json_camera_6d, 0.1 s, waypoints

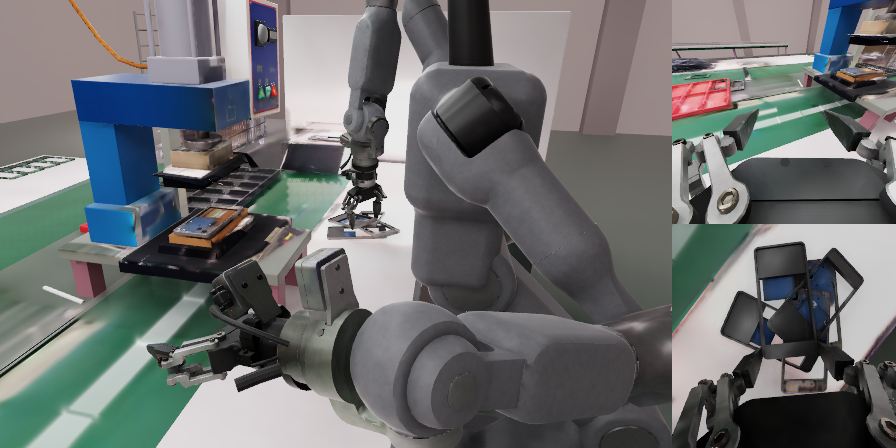R 78 -4 1284, 3 82 57, 84 -33 43, 77. L -172 120 529, -80 4 60, 57 -28 77, 88. Camera 511, 1 -93 -37
{"right": {"position": [0.078, -0.004, 1.284], "rotation": [-0.538, -0.473, 0.697, 0.842, -0.327, 0.428], "gripper": 0.077}, "left": {"position": [-0.172, 0.120, 0.529], "rotation": [-0.200, -0.959, -0.203, 0.570, -0.282, 0.772], "gripper": 0.088}}

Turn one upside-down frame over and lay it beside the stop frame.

{"right": {"position": [0.077, -0.061, 1.262], "rotation": [-0.531, -0.468, 0.707, 0.847, -0.318, 0.425], "gripper": 0.069}, "left": {"position": [-0.172, 0.120, 0.529], "rotation": [-0.200, -0.959, -0.203, 0.570, -0.282, 0.772], "gripper": 0.088}}
